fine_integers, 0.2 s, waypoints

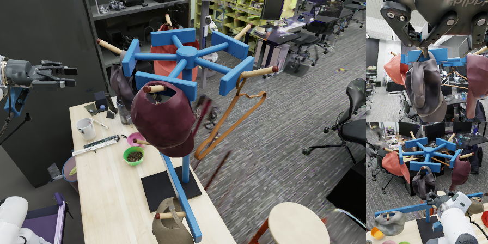R 424 95 688, 97 -5 -23, -5 -100 0, 64. Camera 552 -579 1039, 23 71 -67, 95 -31 0
42359,9518,68767,24383,-701,19320,6378

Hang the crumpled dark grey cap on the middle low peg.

42414,12596,68178,24341,-2170,18164,6399
